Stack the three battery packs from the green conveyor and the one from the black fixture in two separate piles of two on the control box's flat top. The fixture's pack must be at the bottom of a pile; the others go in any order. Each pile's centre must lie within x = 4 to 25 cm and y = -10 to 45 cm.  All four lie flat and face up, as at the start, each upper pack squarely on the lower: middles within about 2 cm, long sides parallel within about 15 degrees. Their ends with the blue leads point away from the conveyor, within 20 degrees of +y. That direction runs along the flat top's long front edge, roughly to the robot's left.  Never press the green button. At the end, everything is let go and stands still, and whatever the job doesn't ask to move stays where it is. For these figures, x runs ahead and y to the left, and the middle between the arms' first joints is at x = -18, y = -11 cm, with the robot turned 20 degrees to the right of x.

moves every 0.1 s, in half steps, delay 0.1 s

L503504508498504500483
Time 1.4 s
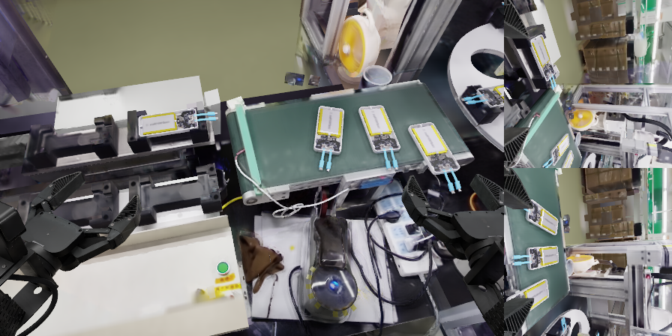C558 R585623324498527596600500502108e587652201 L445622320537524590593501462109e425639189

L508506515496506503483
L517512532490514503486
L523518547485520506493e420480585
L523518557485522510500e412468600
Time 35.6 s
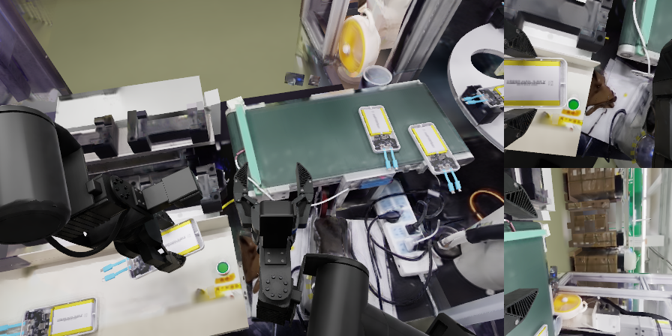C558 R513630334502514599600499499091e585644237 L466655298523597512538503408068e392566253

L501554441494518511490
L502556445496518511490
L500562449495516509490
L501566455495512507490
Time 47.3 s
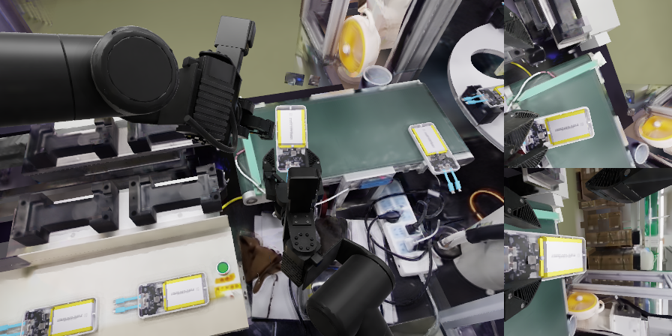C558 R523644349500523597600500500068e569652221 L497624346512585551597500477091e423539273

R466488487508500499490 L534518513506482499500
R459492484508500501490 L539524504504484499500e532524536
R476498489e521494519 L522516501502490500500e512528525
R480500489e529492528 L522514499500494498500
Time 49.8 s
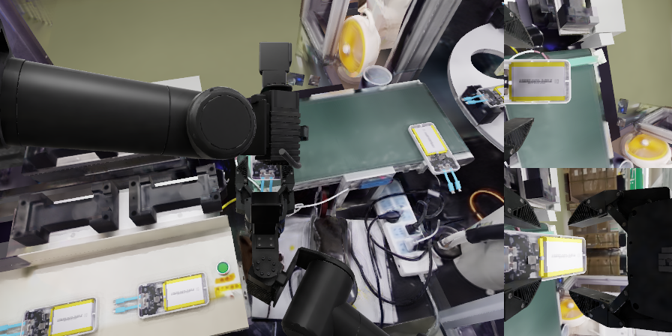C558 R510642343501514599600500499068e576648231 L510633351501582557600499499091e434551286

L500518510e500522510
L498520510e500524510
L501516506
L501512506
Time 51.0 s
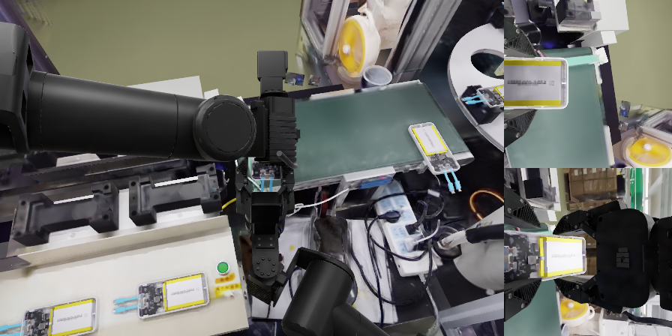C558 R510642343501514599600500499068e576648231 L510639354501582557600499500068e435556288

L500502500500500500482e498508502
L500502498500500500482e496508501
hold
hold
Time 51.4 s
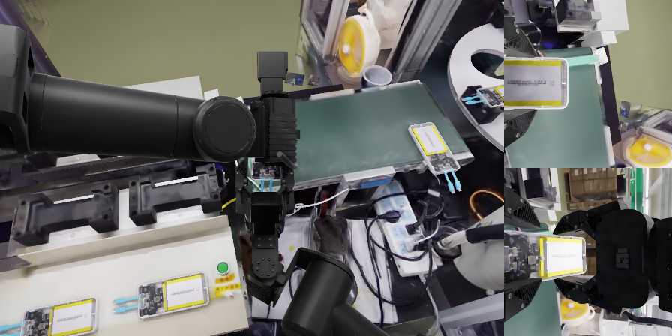C558 R510642343501514599600500499068e576648231 L510640354501582558600499500068e435556288

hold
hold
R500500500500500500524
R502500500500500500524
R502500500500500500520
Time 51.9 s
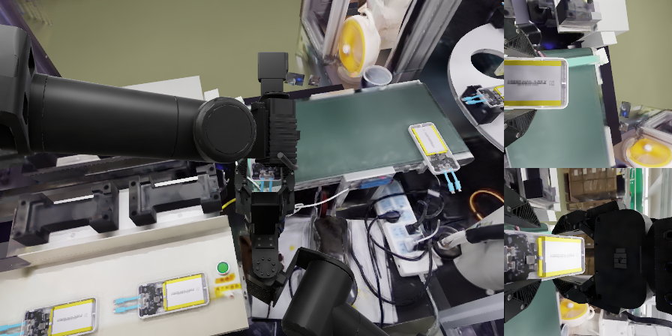C558 R510642343501514599600500499076e576648231 L510640354500582557600500500068e435556289

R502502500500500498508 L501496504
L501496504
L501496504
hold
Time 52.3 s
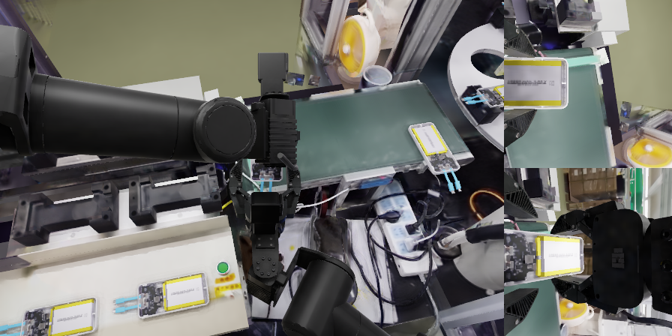C558 R510642343501514599600500499091e577648231 L510640354500582557600500500068e435556289

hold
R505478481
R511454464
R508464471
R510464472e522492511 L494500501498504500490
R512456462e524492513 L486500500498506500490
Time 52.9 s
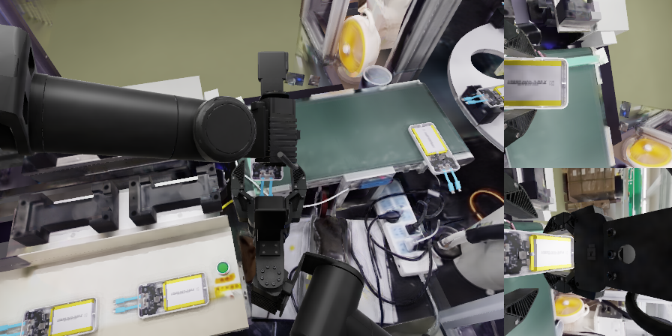C558 R512635338502514599600499499091e579648230 L510640354501582557600500499068e434556288

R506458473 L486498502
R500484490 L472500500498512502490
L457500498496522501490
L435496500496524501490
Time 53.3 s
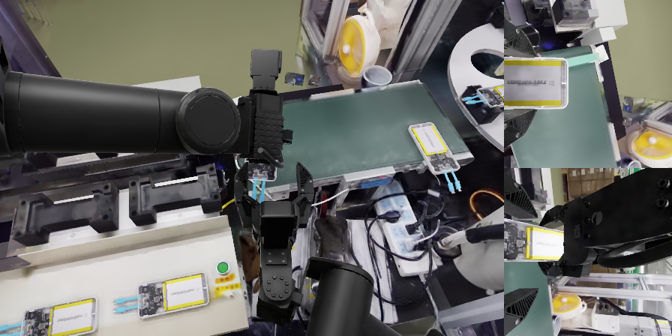C558 R513630334501513599600499499091e582647232 L506639354506583556600499491068e429555286

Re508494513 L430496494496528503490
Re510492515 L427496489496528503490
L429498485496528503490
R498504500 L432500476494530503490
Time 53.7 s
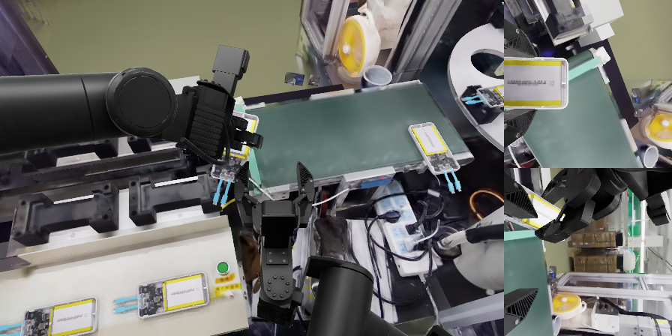C558 R514629334501513599600500499091e583647233 L493638352517585551595499469068e416555278

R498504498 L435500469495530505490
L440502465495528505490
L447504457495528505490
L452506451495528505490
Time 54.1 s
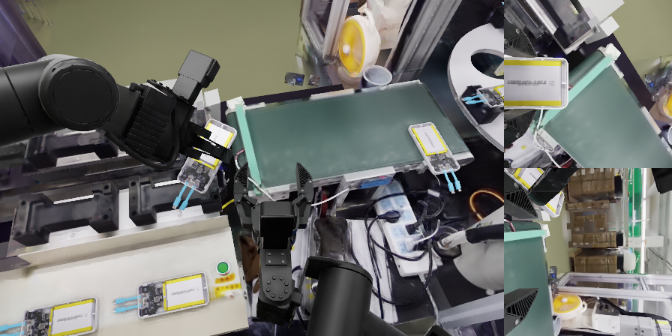C558 R513630333501514599600499499091e583646233 L481639345525587542586500448068e407555270

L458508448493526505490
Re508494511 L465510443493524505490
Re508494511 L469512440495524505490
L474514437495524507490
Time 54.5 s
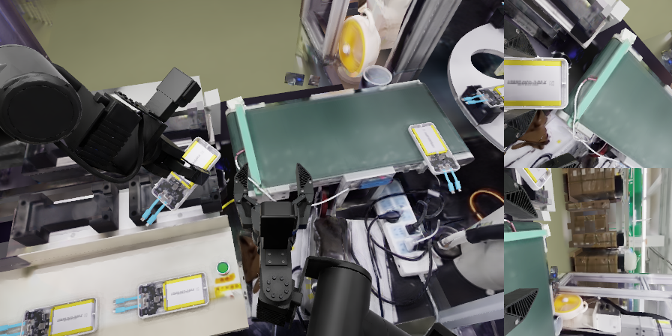C558 R513630333501514599600500499091e583646234 L472640334530590533574500433068e400558263

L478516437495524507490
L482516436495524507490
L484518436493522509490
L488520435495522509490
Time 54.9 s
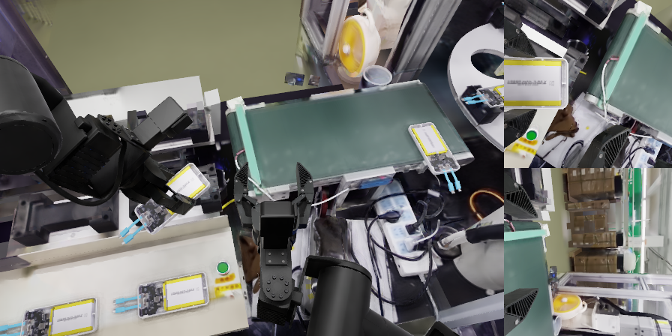C558 R513630333501514599600499499091e584646234 L468643321530593524561501421068e395561257

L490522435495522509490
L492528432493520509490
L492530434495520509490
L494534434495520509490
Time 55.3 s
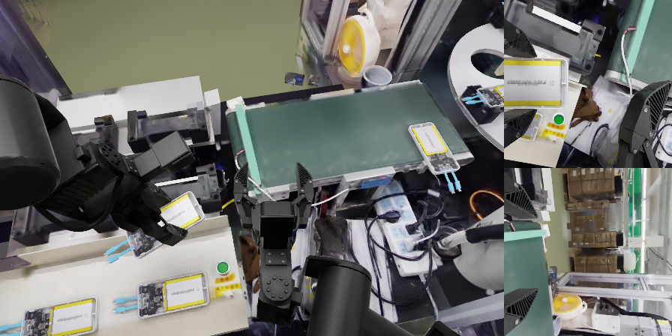C558 R513630333501514599600499499091e584646234 L465648308527595516549501413068e392564253

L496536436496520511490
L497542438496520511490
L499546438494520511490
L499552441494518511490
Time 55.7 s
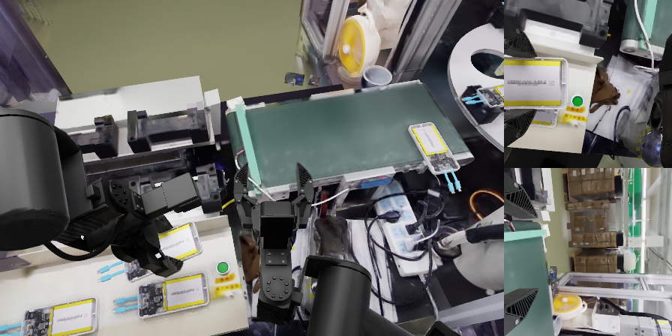C558 R513630333501514599600499499091e584646234 L465655296522597511536503407068e391566252

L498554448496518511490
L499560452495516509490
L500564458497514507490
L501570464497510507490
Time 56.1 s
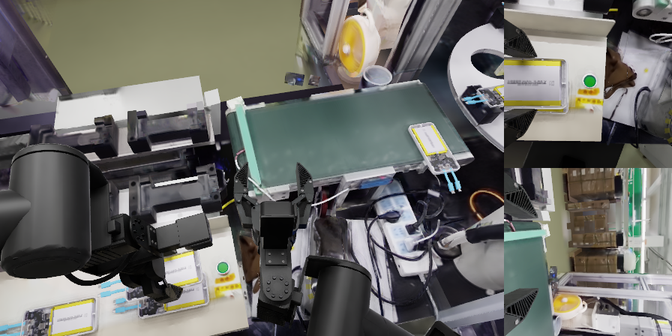C558 R513630333501514599600499499091e584646234 L464665288516598508525503403068e393567256

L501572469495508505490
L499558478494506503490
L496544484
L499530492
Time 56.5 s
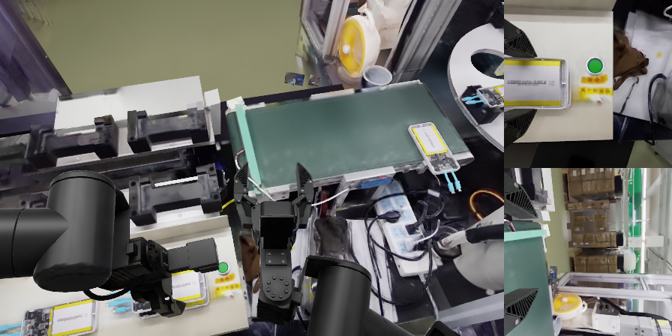C558 R513630333501514599600499499091e584646234 L465677284514599506520503402068e395569260

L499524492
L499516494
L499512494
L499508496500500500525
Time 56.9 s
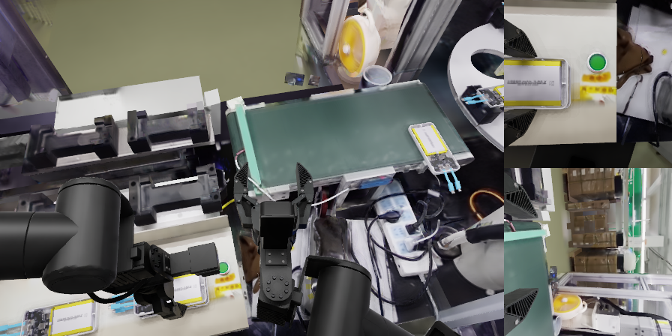C558 R513630333501514599600499499091e584646234 L465681284514599505520502402068e396570262

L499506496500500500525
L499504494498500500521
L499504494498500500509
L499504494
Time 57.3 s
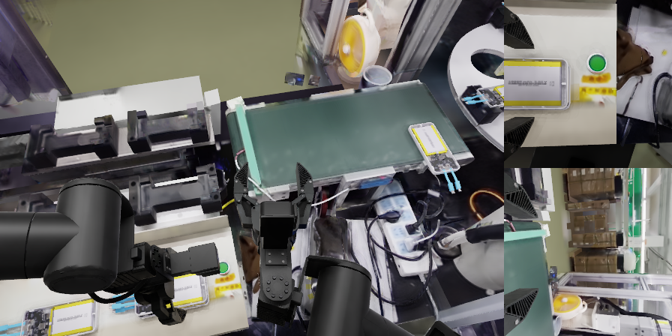C558 R513630333501514599600499499091e584646234 L465681284514599505520503402091e396570262

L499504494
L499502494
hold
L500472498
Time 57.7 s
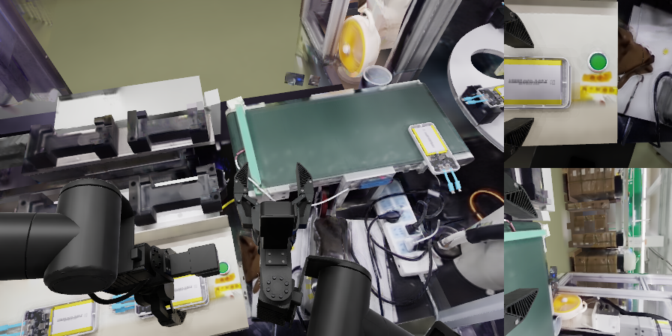C558 R513630333501514599600499499091e584646234 L465682283514599505520502402091e396570262

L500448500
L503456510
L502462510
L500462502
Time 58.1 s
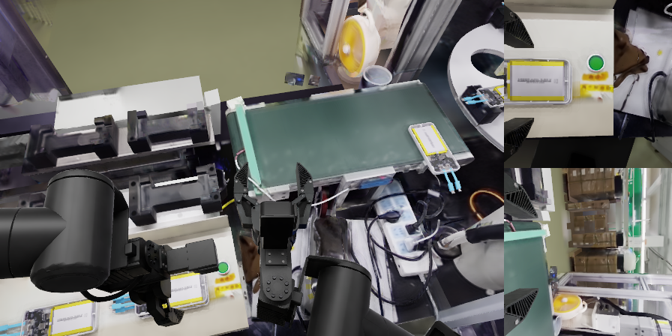C558 R513630333501514599600499499091e584646234 L464674283514599504520501402091e395568259

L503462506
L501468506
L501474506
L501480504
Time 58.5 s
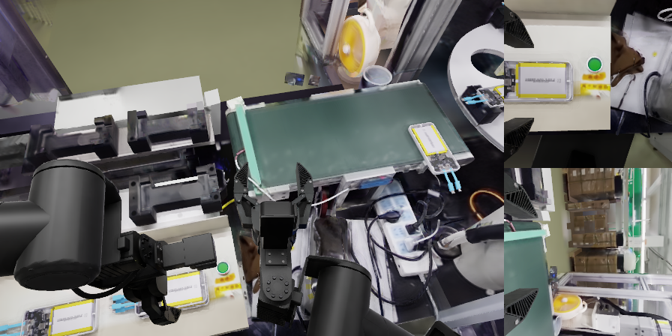C558 R513630333501514599600499499091e584646234 L465668283514599504520501402091e394566257

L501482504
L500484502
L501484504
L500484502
